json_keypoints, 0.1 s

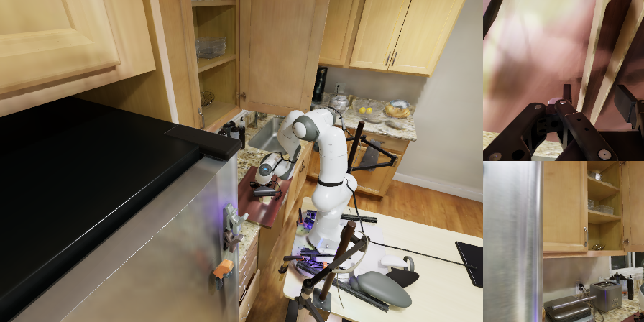R 417 -260 45, 20 -51 -84, 92 38 0, 45. Camera 125 901 1083, 28 -77 -57, -94 -34 0
{"arm": {"points": [392.6, -199.3, 145.4, 386.9, -272.3, 44.9, 447.2, -247.5, 44.6]}}

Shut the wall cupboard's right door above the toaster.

{"arm": {"points": [391.0, -198.3, 159.1, 385.7, -271.6, 58.8, 445.7, -247.0, 58.5]}}
